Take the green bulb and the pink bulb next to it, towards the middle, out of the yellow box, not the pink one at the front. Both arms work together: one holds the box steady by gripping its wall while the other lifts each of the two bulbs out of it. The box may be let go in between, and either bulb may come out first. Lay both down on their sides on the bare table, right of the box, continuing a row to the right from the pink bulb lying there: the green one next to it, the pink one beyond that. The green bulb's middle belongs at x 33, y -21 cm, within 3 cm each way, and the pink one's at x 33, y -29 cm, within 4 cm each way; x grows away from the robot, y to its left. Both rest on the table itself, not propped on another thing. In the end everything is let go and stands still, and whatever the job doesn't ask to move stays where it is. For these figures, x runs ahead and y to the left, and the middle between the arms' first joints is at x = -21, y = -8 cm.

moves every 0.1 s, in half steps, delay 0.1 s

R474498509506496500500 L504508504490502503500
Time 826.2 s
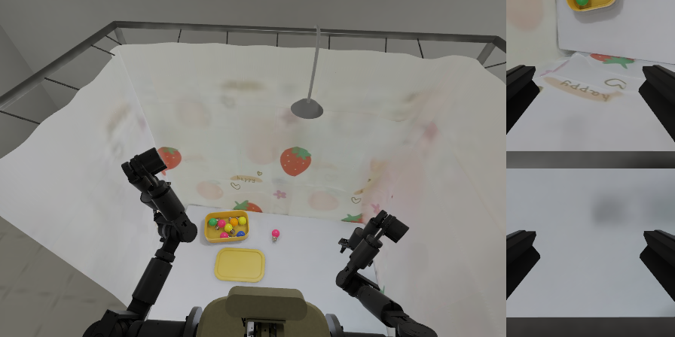C548 R612782365496600496571500430078e588746329 L413710391499595530494530405080e442688351

R447496517510490497500 L508514504480502503500
R413492529516484497500 L517522509468506506485
R394490536520480497500 L521528513458508508485
R384490538522478495500 L519526513458508508475
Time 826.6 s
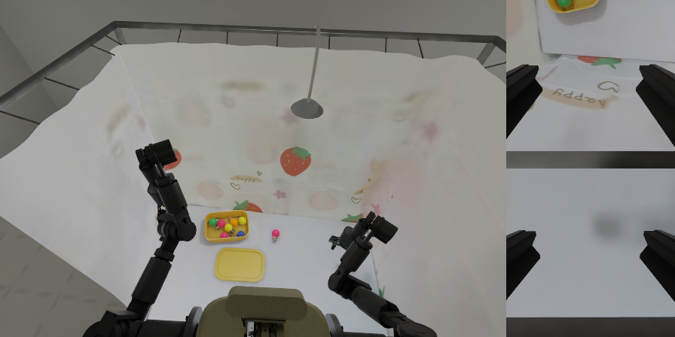C548 R599780371499600505577505436078e579746326 L416714393496599512490512401069e441685351

R384490538522478495500 L517524511464508508489
R384492538522478497487e468516460 L510516507476506505495
R384492538524478497487e486520465 L504508502484504503500
R388494536524476495480 L500500500492500502500
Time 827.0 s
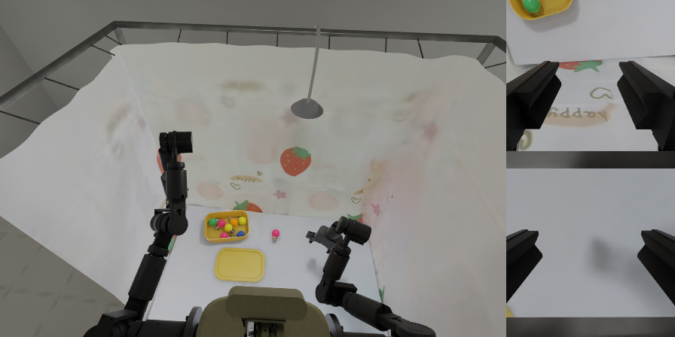C548 R574777380500597523586512450070e566748318 L420719396492599490484489402050e436677352

R384496536522476495491
R384498536522478495485e491510474 L498498498
R384500536522478495490e507512486 L496500496
R388504538522478493484 L496500496
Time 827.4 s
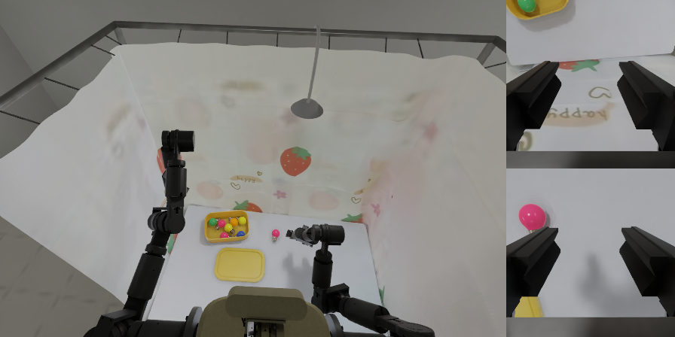C548 R550776388498592540593516467047e562750311 L420719396491599488484487402050e434675352

R386504538522478493491
R386506536522478495484e506502500
R388508538522478495491e513500509
R388508540524478493491
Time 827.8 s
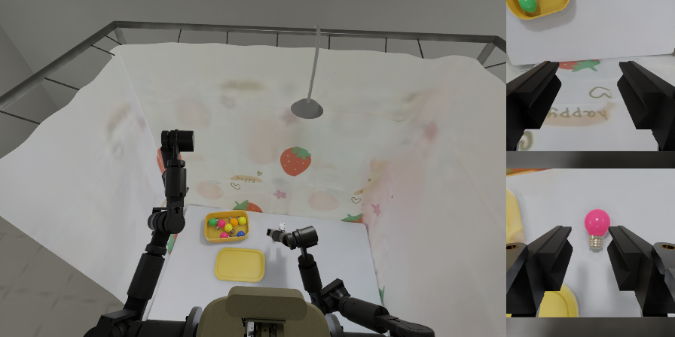C548 R525776397494584554598516485027e562750309 L420719396491599489484487402050e434675352

R388508540524478495500
R394508536522480495500e512478533
R402508533520482495500e515466547
R429504526514486495500
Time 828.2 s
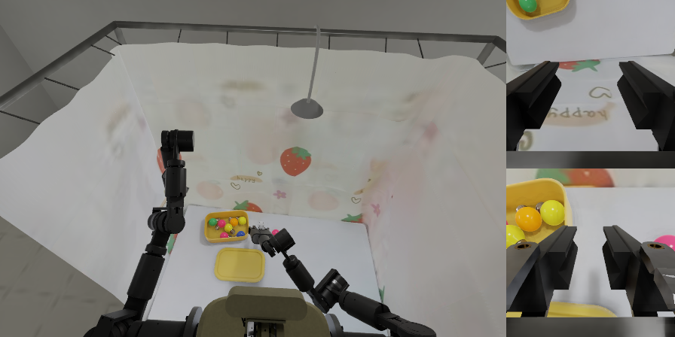C548 R501778405488574567599514503022e564748313 L420719396491599489485487402050e434675352

R457504516508490496500
R480504507504496498500
R496502500
hold
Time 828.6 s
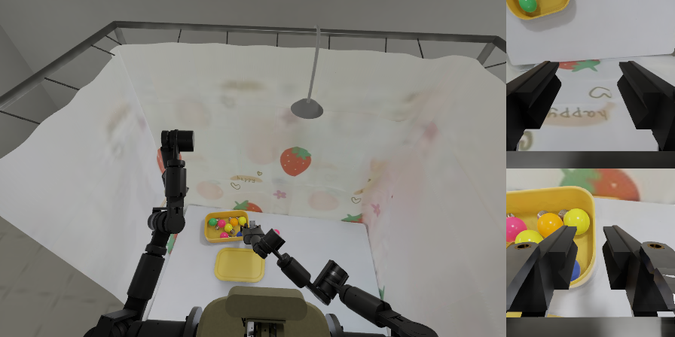C548 R494778408486570570599511509022e564744318 L420719396491599489485487402050e434675352

R502504500
R502504500
R502504498
hold
L500504500e500500500
L496514494494498502500e498504502
L491530486486496505500e494508504
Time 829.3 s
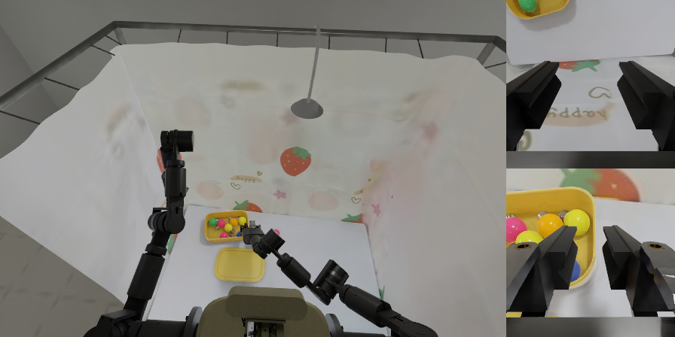C548 R494778408486570570599510509022e564744318 L420719396491599488485487402050e434676352

L489546481482498507500e494516504
L485558477479498511500e494524506
L483566473475498515500e490526507
L480572469473500515500e490530507
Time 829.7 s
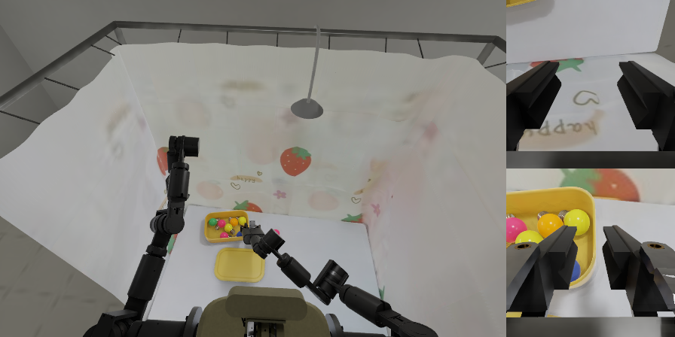C548 R494778408486570570599510509022e564744318 L417729391485595474489472405050e433679353

L478578469475504517500e488534507
L481582473477510519500e490540505
L485584481479514521500e482540507
L491584490485518519500e476542507
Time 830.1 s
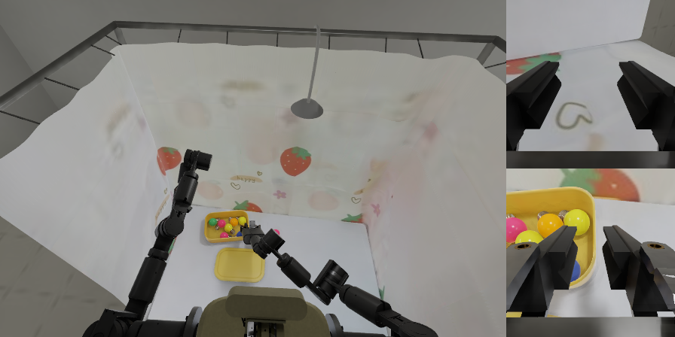C548 R494778408486570570599510509022e564744318 L413746385471586458490454412050e431687355

L498584500493524514500e480552505
L509586512499526512500e480560503
L521584523506526506500e480564501
L536582532516524501500e470570502
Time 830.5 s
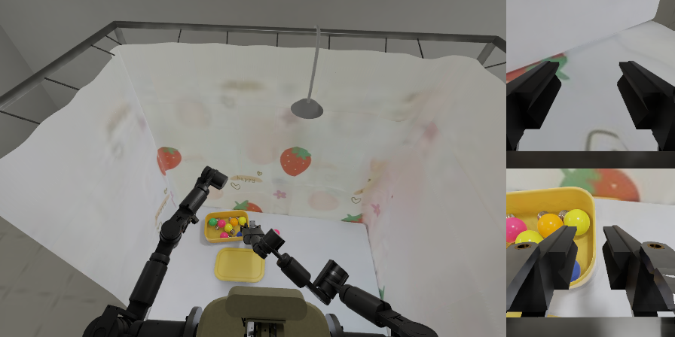C548 R494778408486570570599510509022e564744318 L414764386455581461481449416050e427696356

L550578541524522493500e470572498
L561568547527518487500e476564495
L569554552531514482500e481560491
L573540556535508478500e483560489
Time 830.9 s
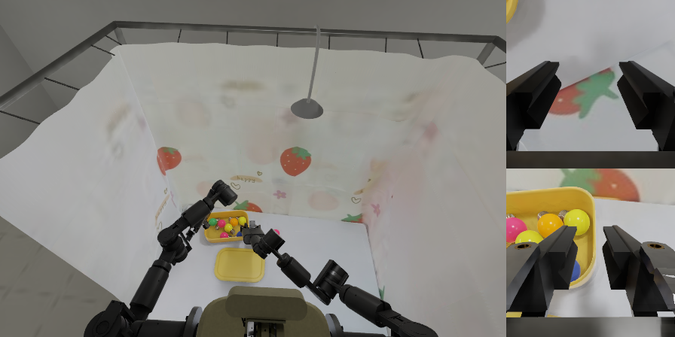C548 R494778408486570570599510509022e564744318 L425779395456588483466467412050e421710355

L571526556537500474500e483558487
L565512557537494474500e483554485
L553498553533490474500e487548485
L543488550531488472500e487546485
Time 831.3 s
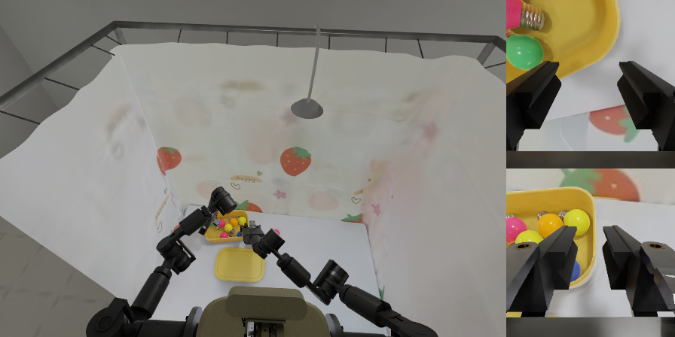C548 R494778408486570570599510509022e564744318 L440783407473596508464498407050e418722352

L530484546529486474500e487542485
L518482539525484479500e489534487
L510482532519486483500e493526488
L503484522513490487500e496518492
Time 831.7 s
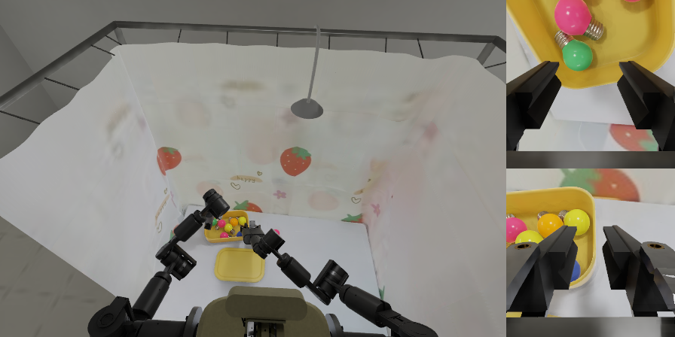C548 R494778408486570570599510509022e564744318 L446779416488596525476522405050e415730349

L501490512508494494500e498510494
L500496506e500504498
hold
hold
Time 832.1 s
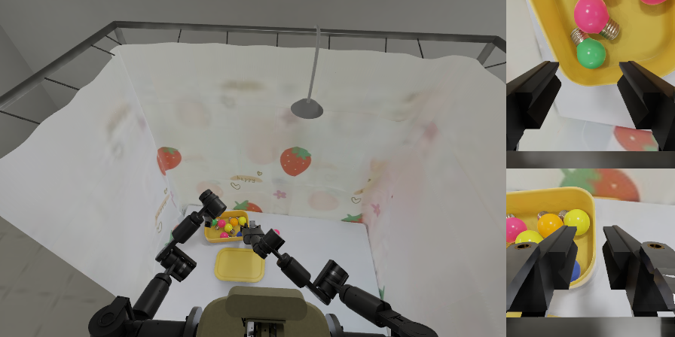C548 R494778408486570570599510509022e564744318 L446777419491595529480527406050e415732348

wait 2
R499520514 L498516502
R497542528 L496530506
R498550532500500500495 L496538506
R498550532500500500495e509486520 L494538508
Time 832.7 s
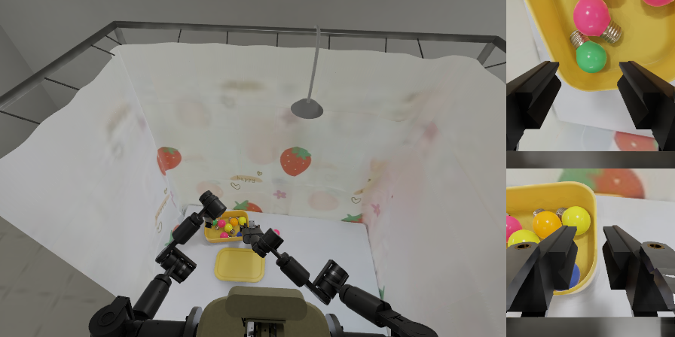C548 R493784411486570570599511509021e564743319 L446781420492595530481528406050e414734348

R497542526500500500495e509482524 L494532506
R497534524 L496526504
R495528518 L498514502
R497524514 Le488496503
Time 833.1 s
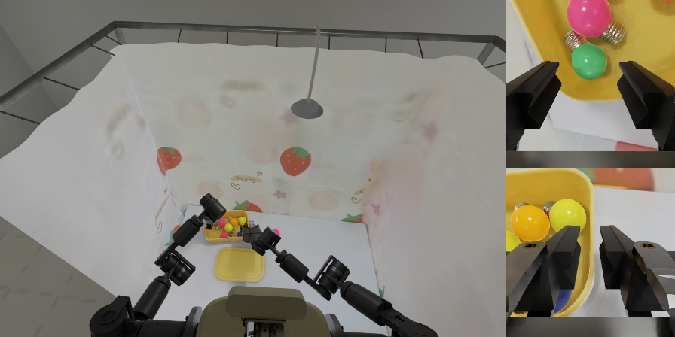C548 R493793417486570570599510509016e565741321 L445787421492595529481528406050e413736346

R498510508500500500495 Le488494505
R498502502500500500495e507488514
R498500500500500500495e507490512
R500500502500500500495
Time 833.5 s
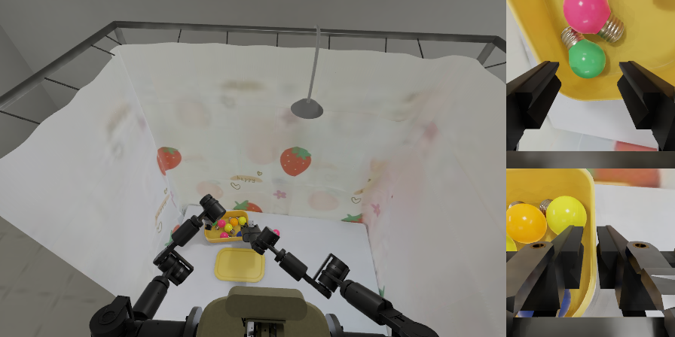C548 R492795418486570570599511509011e565739322 L444788421491595529481527406050e412736346

R500500500500500500495
R500500500500500500495
hold
hold
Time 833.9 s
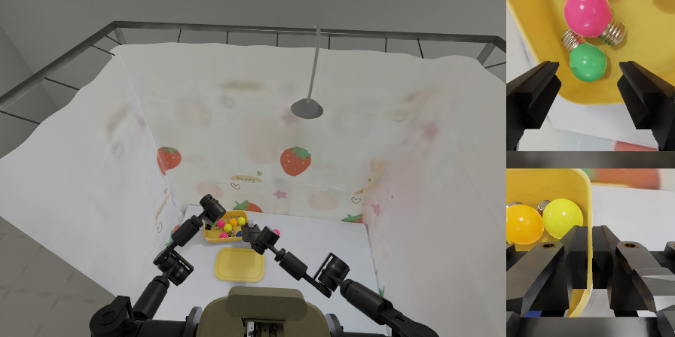C548 R492795418486570570599511509003e565739323 L444788421491595529481527406050e412735347

hold
R500500500500500500507
L496512506494500500500
L493524512486498501500
L495528510490498501500
L499526510
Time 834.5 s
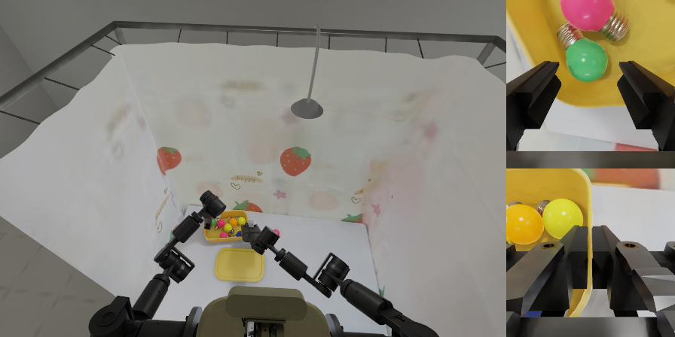C548 R492795418486570570599511509003e565739323 L443791423490597524482522404050e413733348

L496528508
L496530506
L498528504
L498526504
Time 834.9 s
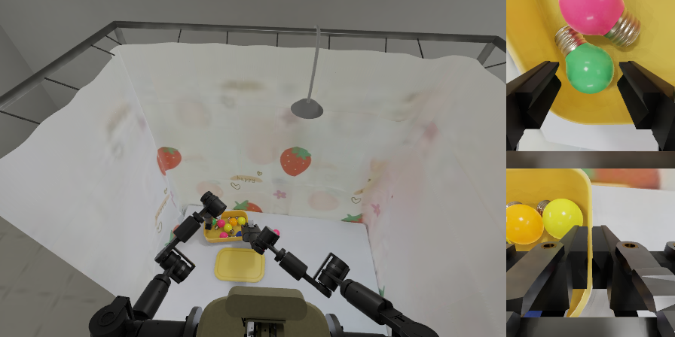C548 R492795418486570570599511509003e565739323 L443797424491597524482522404050e414733348

L498514502498500500495e496494504
L498504500498500500495e494492504
L500500500500500500495
L500500500500500500494
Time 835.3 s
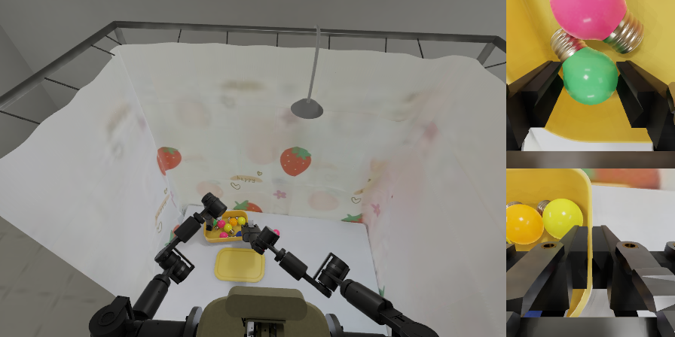C548 R492795418486570570599511509003e565739323 L443800424491597522481520404045e414733348

L500502500500500500494
L500500500500500500494
L500500500500500500494
L500500500500500500495
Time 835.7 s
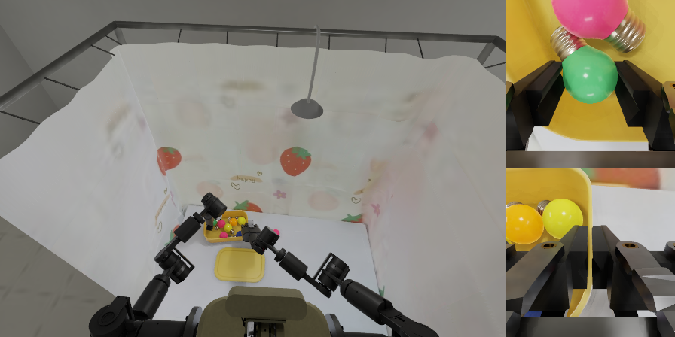C548 R492795418486570570599511509003e565739323 L443800424491597523482521404042e414733348

L500480500500500500495
L500460500500500500507
L502444500
L502438498
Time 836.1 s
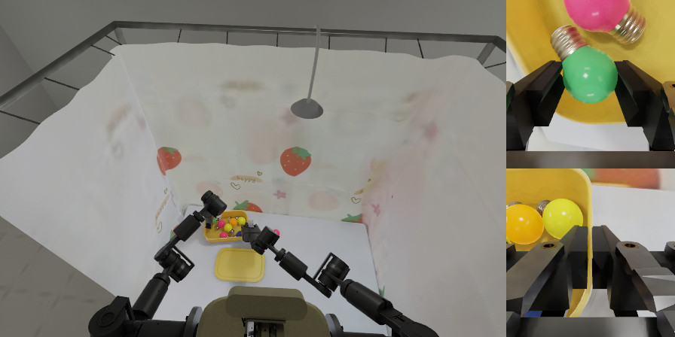C548 R492795418486570570599511509003e565739323 L443794425491597523481521404042e414731349

L508436492
L511434485
L509450487
L508466494
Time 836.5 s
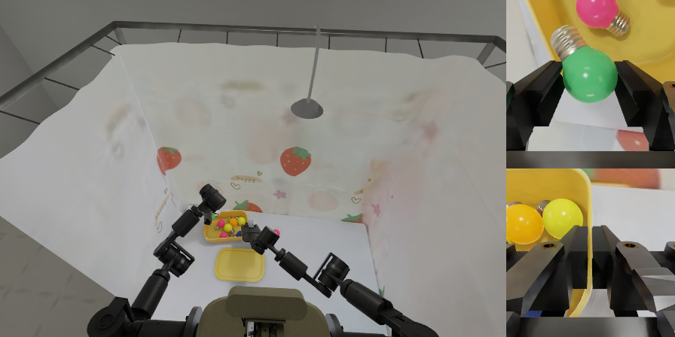C548 R492795418486570570599511509003e565739323 L443781423490597523481521404042e414726351

L504486496
L502496500
hold
hold
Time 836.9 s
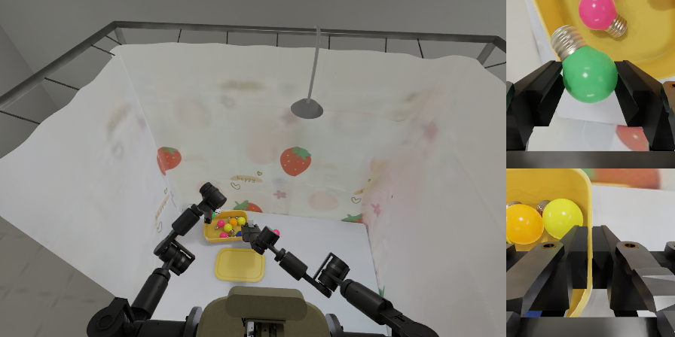C548 R492795418486570570599511509003e565739323 L444778422490597523481521404042e414725352

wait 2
R500500500500500500518
R500500500500500500518
R500498500500500500514
hold
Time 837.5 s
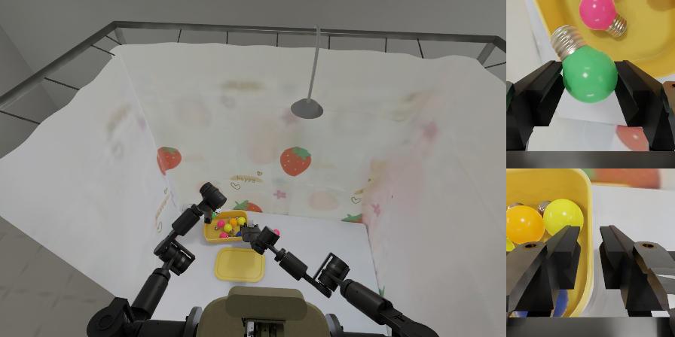C548 R492795418486570570599511509018e565739323 L444778422490597523481521404042e414725352

R503474490
R505448480e519492517
R515426475e527486527 L530498492500496494500
R529414474498498498500 L557498485499494486500
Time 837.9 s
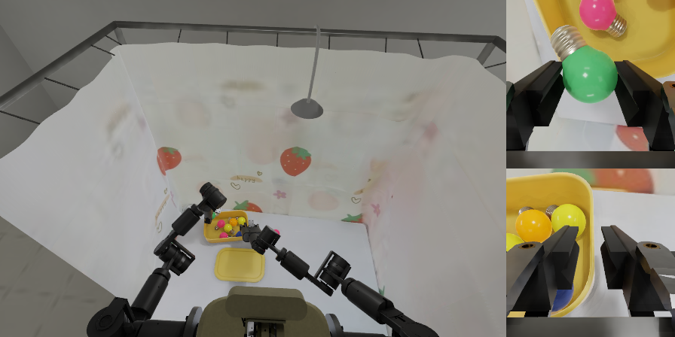C548 R493788415486570570599511509019e568738325 L445778422491597523482521404042e415725352

R557410479494496494500 L591498479499494478500e518500499
R579408486490494493500 L613498474497492472500e522500497
R592408489488494493500 L623498472496492470500
R592406489490494495500 L625496471498490470500
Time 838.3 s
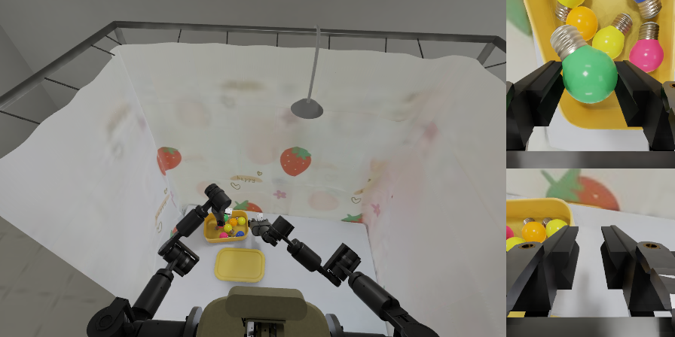C548 R505769411486575565599508512019e576734332 L465778417506597522493522403042e420725351

R592406489490496495500 L623500470497490472500
R592408489488496495500 L623502470497492472500
R590406489488494493500 L623504472499492472500e521514489
R590406489490494493500 L623506470499492472500e517512489
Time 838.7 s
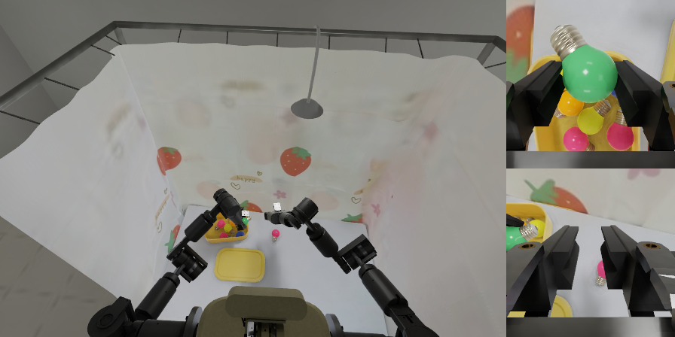C548 R524749408487581557599504516019e586724340 L492777411526594521505520402042e427728348

R586408489490494495500 L621508470497492474500
R584414490490494495500 L621510472497492476500
R562436493492496496500 L623510470499492476500
R542458496 L623512470499492476500e523510483
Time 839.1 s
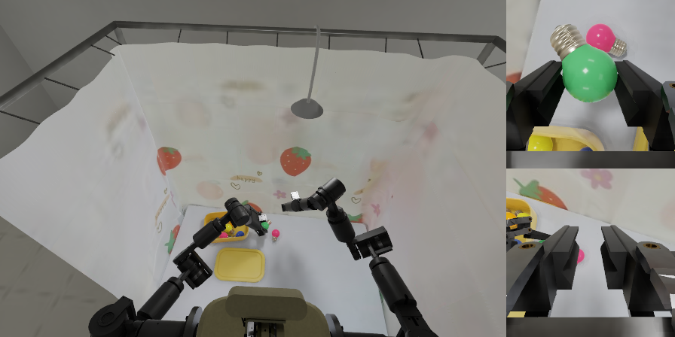C548 R542731406489585551598501520019e594711346 L518778405542588521515516402042e433732344

R520480497 L611526474499494478500e515508487
R506494500 L595536479499494480500
L561556489497496488500
L534570496
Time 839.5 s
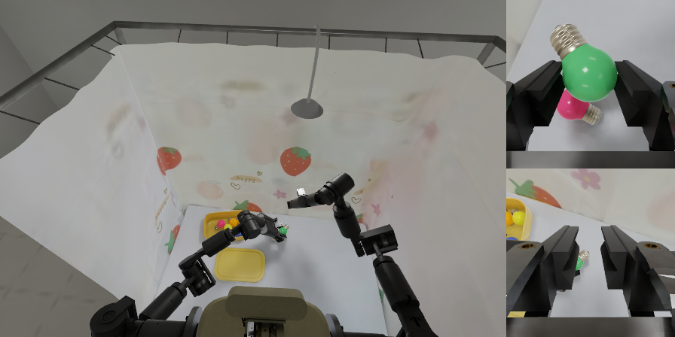C548 R546728405489586549598501520019e596707347 L539785400554581523522512403042e438735340

L514564499e496502498
L508554500e488500507
L500540502
L500526502
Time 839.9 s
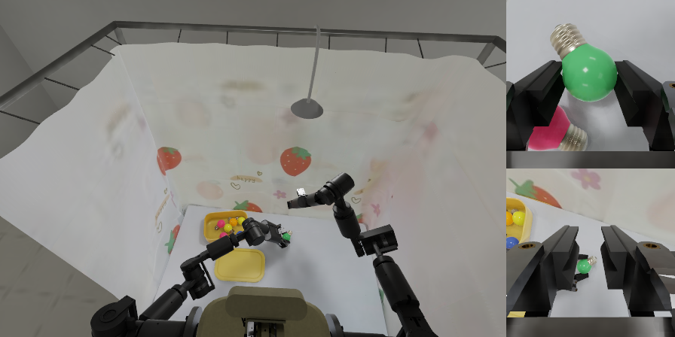C548 R546728405489586549598501520019e596707347 L543797400555581522523511403042e440736338

L500512500
Le490496507
Le490496507
hold
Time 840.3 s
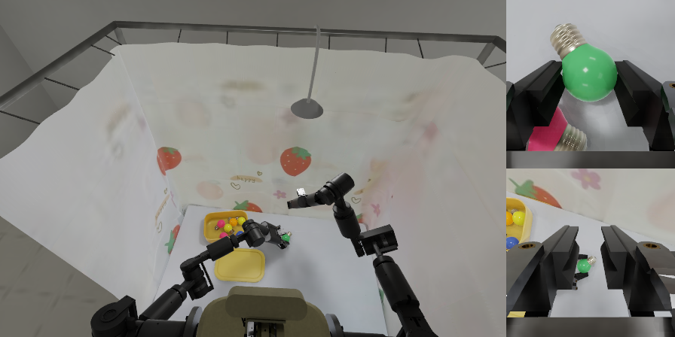C548 R546728405489586549598501520019e596707347 L543800400555581522522511403042e439736338

hold
L500500500500500500514
L500500500500500500513
L500500500500500500510
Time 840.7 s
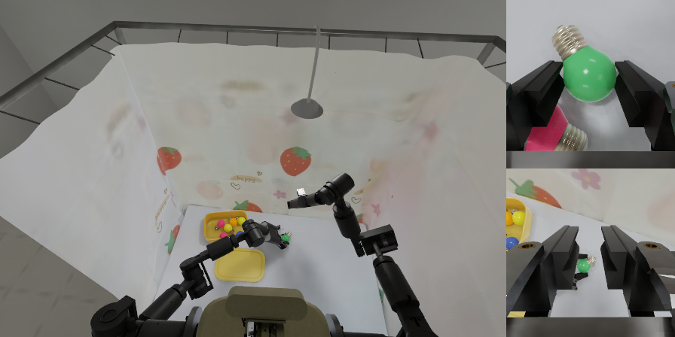C548 R546728405489586549598501520019e596707347 L543800400555581522522511403047e439735339

Le487488513
L498476498e477480523
L492450498
L490430497
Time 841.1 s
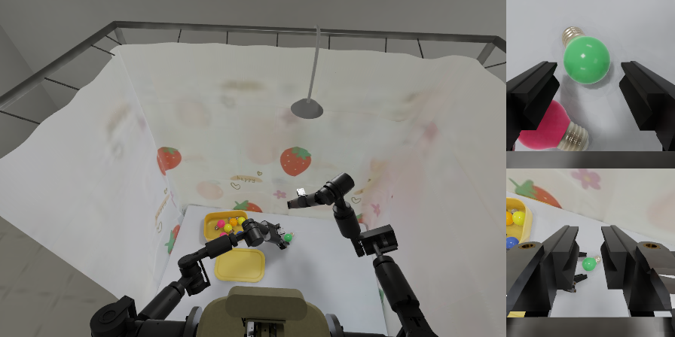C548 R546728405489586549598501520019e596707347 L542796400555581522522512403053e437733342

L486420495
L486432495e472464530
L490450495e473464527
L494478496
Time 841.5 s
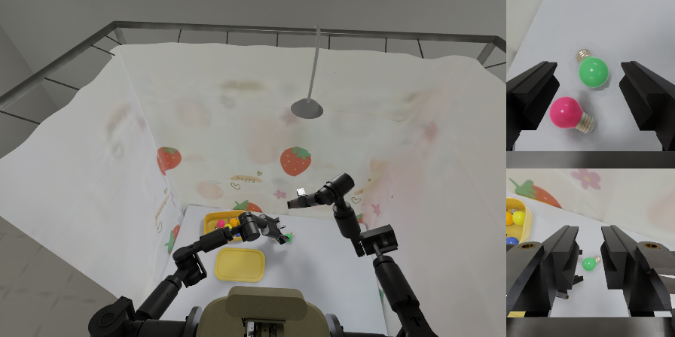C548 R546728405489586549598501520019e596707347 L540781399555580523523512403053e433728346

L498496498
L500504496
L500504498
hold
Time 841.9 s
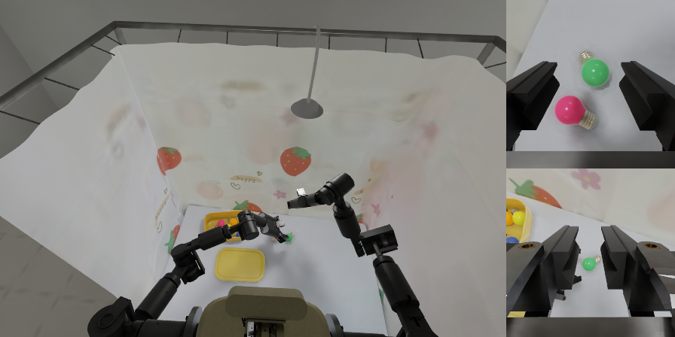C548 R546728405489586549598501520019e596707347 L540779399555580523522512403053e431726348

hold
hold
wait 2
L496496502e496504500
L485488513504502502500e494506500
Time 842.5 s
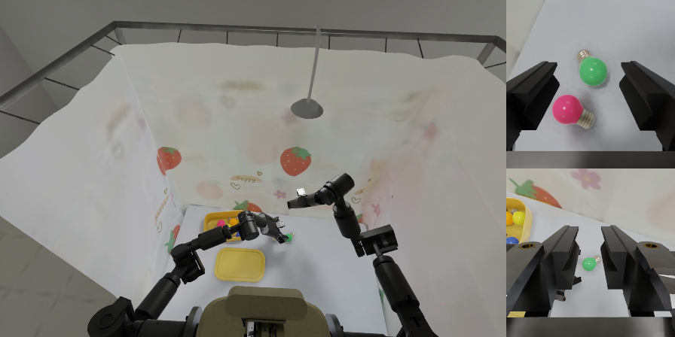C548 R546728405489586549598501520019e596707347 L540780399555581522522512403053e431726348

L471476528510506501500e488508501
L456466542512506503500e484510501
L439462553514506505500e486510501
L421460560514508507500e482514499
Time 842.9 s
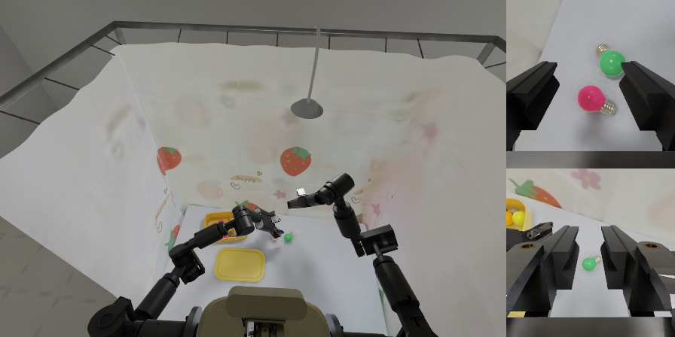C548 R546728405489586549598501520019e596707347 L532774405554580526518520404053e429727348

L401464565515508509500e482516499
L387470564513506511500e480520497
L371480559509504512500e480522495
L360490549507504512500e480524495
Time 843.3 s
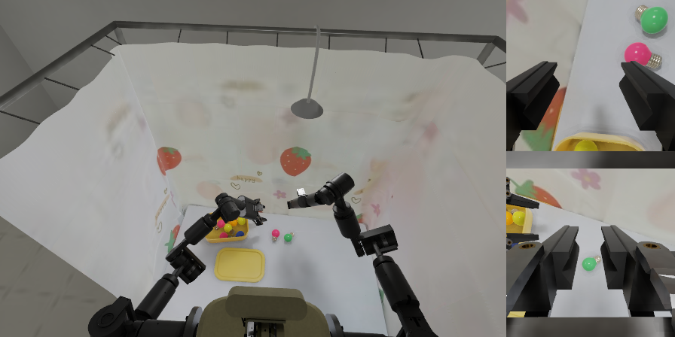C548 R546728405489586549598501520019e596707347 L510766419550581531509531405053e425731347

L354504536505504512500e480526493
L353516522501504512500e482524493
L358526507495504510500e486520493
L370532495492506508500e488518495
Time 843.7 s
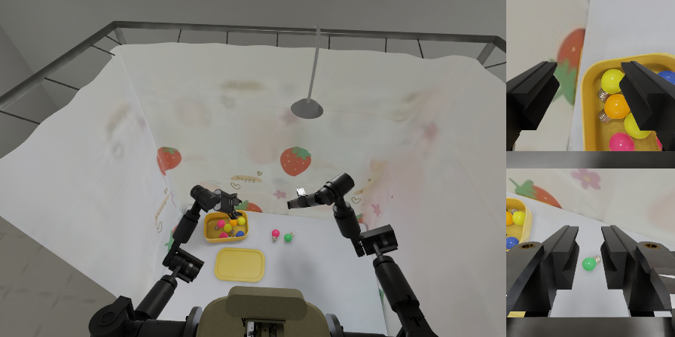C548 R546728405489586549598501520019e596707347 L480768426544584532502534406053e421736346

L387536482490506507500e490518493
L405534475490504505500e492516492
L425530474492504502500e494514492
L447524479494504502500e496510494
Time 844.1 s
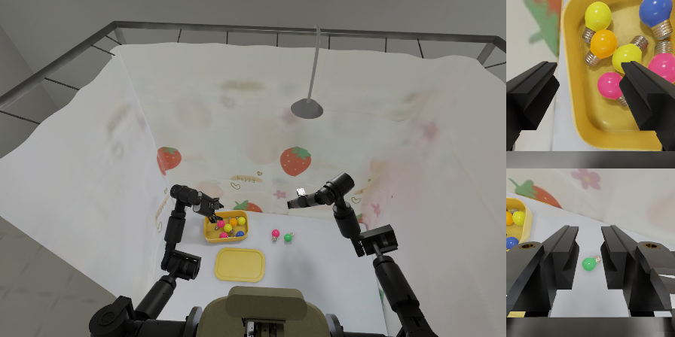C548 R546728405489586549598501520019e596707347 L457775423541588525496529404053e419739345

L469516486e498506498
L488506495e498502500
hold
hold
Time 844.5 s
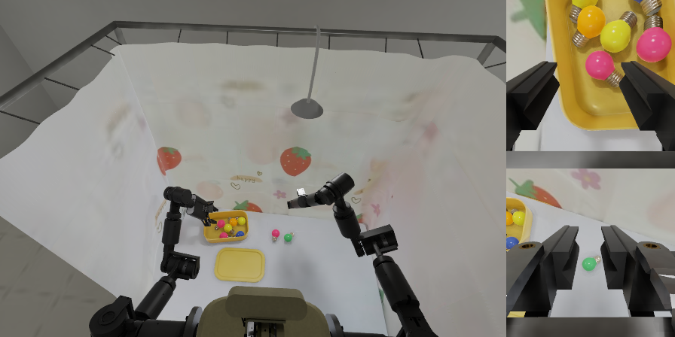C548 R546728405489586549598501520019e596708347 L451777420541589523495527404053e418741344

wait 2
R478518501502500500500
R456538502504502502500
R430562504508506506500
R412576505512506507500
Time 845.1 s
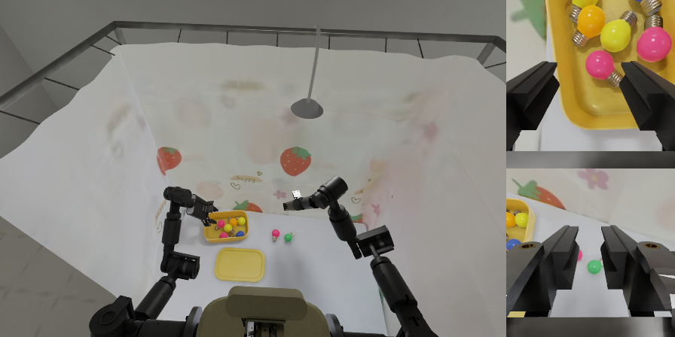C548 R540733406489585552598501519019e593712346 L451777420541589523495527404053e418741344

R406584503512504505500
R410584505512506505500
R412588505510506507500
R414592503510506507500
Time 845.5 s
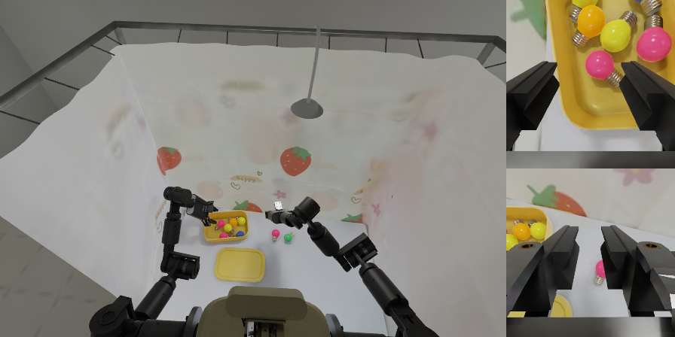C548 R521750407487579560599505514019e584725339 L451777420541589523495527404053e418741344

R418594502510506505505
R420596502510504505505
R426590502510504505505
R430586502510504503500
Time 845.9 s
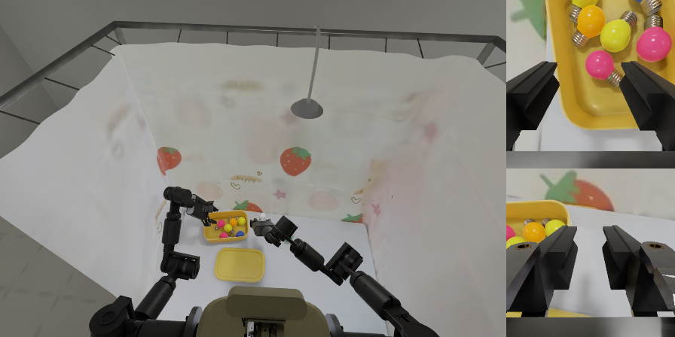C548 R504770409486573567599509510022e576735331 L451777420541589523495527404053e418741344

R448562501506502504500
R466540500504500502500
R484518501e494494500
R494502500e500490508
